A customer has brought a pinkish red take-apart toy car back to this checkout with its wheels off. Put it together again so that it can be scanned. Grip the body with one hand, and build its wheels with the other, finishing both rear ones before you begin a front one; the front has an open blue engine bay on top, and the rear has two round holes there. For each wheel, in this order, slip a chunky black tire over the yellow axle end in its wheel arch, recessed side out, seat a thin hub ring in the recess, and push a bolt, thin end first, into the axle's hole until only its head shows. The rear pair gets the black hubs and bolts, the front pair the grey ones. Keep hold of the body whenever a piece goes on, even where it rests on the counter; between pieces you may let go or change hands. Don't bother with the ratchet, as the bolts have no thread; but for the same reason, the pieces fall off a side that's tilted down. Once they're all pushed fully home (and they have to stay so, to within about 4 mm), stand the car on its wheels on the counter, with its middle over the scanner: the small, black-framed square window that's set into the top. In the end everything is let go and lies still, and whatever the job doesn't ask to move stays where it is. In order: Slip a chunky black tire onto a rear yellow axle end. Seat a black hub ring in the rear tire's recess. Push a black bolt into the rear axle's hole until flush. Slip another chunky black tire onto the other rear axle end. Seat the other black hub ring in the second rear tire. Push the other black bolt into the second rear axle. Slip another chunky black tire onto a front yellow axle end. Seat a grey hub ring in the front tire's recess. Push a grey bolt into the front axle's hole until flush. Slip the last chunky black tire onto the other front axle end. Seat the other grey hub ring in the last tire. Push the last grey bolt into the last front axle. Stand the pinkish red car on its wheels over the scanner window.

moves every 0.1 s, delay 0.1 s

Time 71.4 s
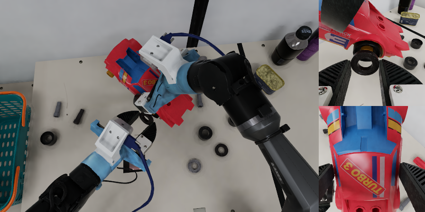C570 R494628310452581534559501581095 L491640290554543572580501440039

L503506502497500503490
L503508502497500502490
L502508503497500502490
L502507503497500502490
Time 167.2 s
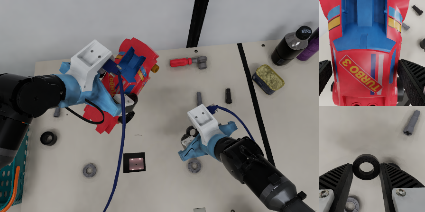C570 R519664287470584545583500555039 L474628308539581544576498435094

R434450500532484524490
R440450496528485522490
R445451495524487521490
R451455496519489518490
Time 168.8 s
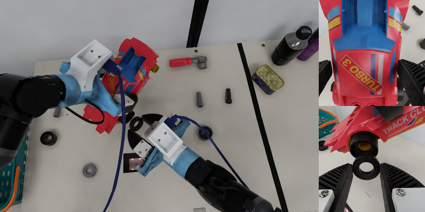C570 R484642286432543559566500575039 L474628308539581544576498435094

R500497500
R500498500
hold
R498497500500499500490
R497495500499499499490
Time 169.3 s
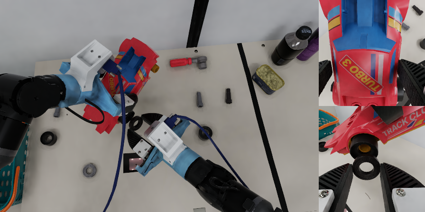C570 R484642286432542560566500575039 L474628308539581544576498435094

R497495500
R498499499498499498490
R499502499498499497490
R499503499498499498490
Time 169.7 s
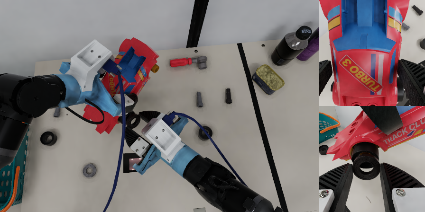C570 R483639287431542559565500576039 L474628308539581544576498435094

R499504499498499498490
R499505500
R500506501498500498490
R500507501498500497490
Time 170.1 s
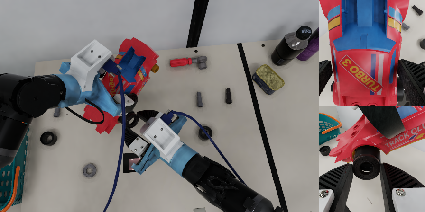C570 R482638287430542558565500576039 L474628308539581544576498435094

R500508501498500497490
R499507502498500497490
R499507503
R499507503
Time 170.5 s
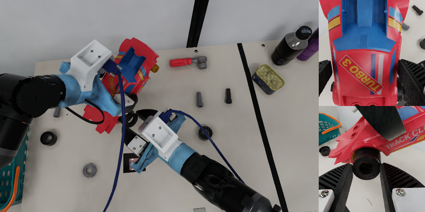C570 R481638288431542558565500576039 L474628308539581544576498435094

R499508503
R499508502
R499507502
R499506503
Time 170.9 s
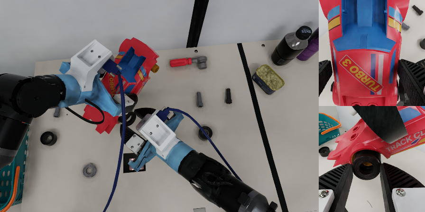C570 R480638289431543558564500576039 L474628308539581544576498435094

R499506503
R499506502
R499506502
R499506502
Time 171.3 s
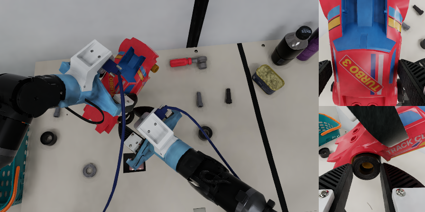C570 R479638289431543558564500577039 L474628308539581544576499435094

R500504502
R500503501
R500502501
R500501501
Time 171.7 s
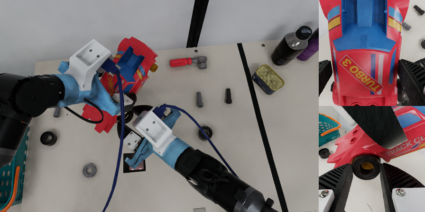C570 R478637290431543558564500577039 L473628308539581544576499435094

R500501502500500500490
R500500502502501502490
R499500502504501505490
R499500502506501506490
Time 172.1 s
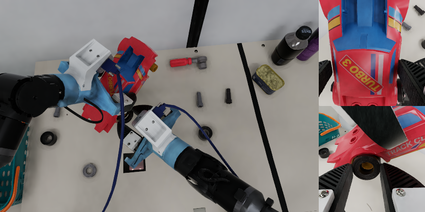C570 R478637290431542559565500576039 L473628309539581545576499435094

R499501502506502507490 L501500498
R499502502507502507490 L501500498
R499504502505502506490 L501500498
R500505502504501505490 L501500498
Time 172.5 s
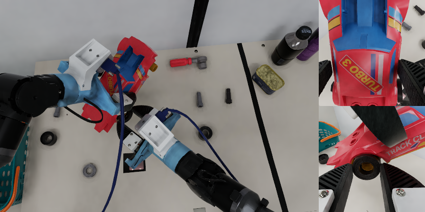C570 R478638290429533562566500575039 L473628309539581545576499435094

R500507502504500504490 L501500498
R500509501503500504490 L502500498
R499509501504500505490 L502500498
R500509501505500505490 L502500498
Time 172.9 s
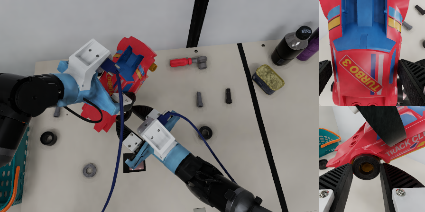C570 R477638291427525564566500575039 L473628309538581545576500435094

R500507501505500506490 L502500498
R500505501505500506490 L503500498
R500505500504500505490 L503500498
R500505500503500504490 L502500498
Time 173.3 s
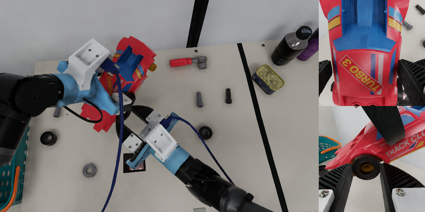C570 R477638291426515565566499575039 L472628309538581545576500435094

R500505500 L502500498
R500504500 L502500498
R500504500 L502500498
R500505500 L502500498
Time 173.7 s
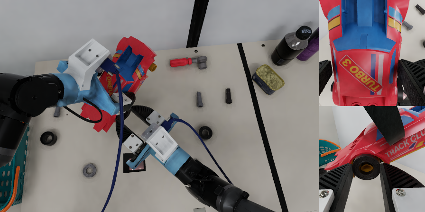C570 R477638291426512566566499575039 L472628309538581545576500435094

R500504500 L502500498
R500504500 L502500498
R500504500 L502499498
R500503500 L502499499
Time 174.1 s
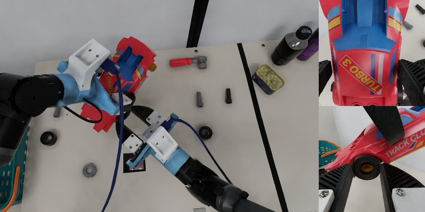C570 R477638291426512566566500575039 L472628309538581545576500435094

R501503500 L502499499
R501503500 L502499499
R500503500 L502499499
R500503500
R500502500
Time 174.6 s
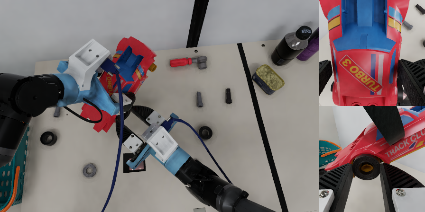C570 R477639291425512566566500575039 L473628309538581545576500436094

R501502500
R501502500
R500502500
R500502500
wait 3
R503501497
R506502495
R510502494497500497490
R513501493494500494490 L499498501
R516502493489500488490 L497497503
R517504493484500482490 L494498504
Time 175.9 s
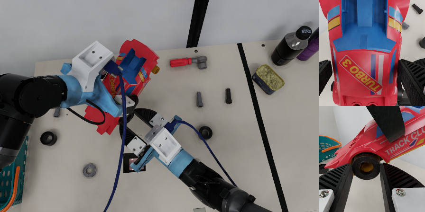C570 R480640289426521564566500575039 L475629307540581542576496435094

R515504494484500482490 L492498506503500502490
R512498495487500485490 L489498508504499503490
R501492498493499493490 L488499508504499504490
R491487501498498498490 L489500509503499503490
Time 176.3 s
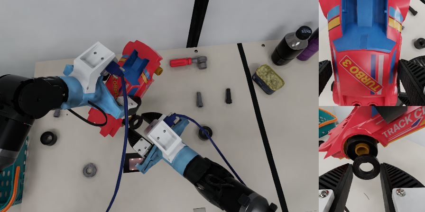C570 R484645287433547558566500575039 L476628306541581542576495435094

R490484502 L491501508503500503490
R493486501 L493501506502500502490
R496489500 L496501505
R497490499 L499501503
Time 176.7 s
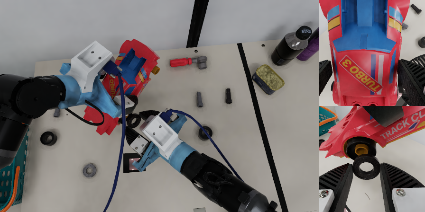C570 R483643288433547558565500576039 L474628307539581543576498435094

R497490500 L500501502
R496490500
R497491500
R498492499
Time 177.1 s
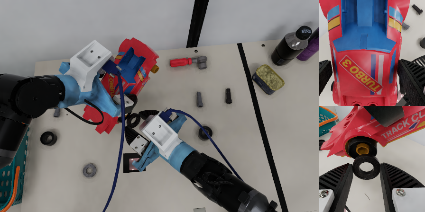C570 R482642289433546558565500576039 L474628308539581544576499435094

R499494499
R499495499
R500496500
R500497500
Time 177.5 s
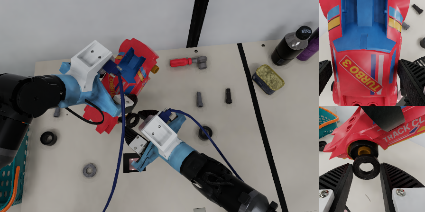C570 R482641288432546558565500576039 L474628308539581543576499435094

R500498500
hold
hold
hold
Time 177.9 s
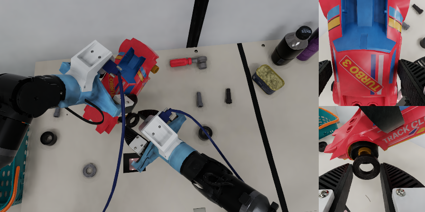C570 R482641288432546558565500576039 L474628308539581543576499435094

R498500501
R497499501
R496500501499500500490
R496501501
